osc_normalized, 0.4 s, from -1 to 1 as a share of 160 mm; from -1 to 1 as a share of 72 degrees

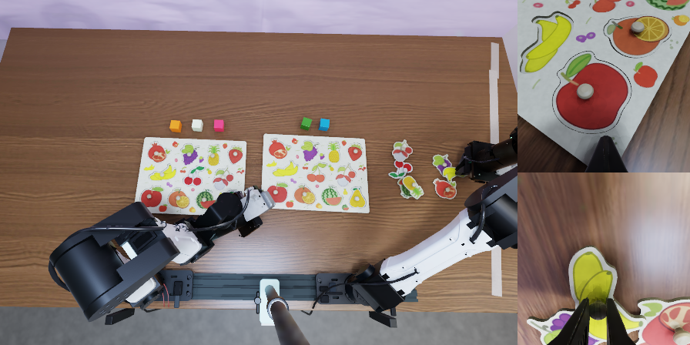R 306 -563 20, 2 5 -100, -99 15 -1, 11. L 204 -21 18, 42 -70 -58, -86 -51 0, 0. Camera 60 0 795, 29 -1 -96, 1 -100 1

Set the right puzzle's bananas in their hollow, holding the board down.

[-0.007, 0.148, 0.228, -0.005, -0.001, 0.117, 0.91, 0.000, 0.003, 0.000, 0.005, -0.001, 0.000, 1.00]
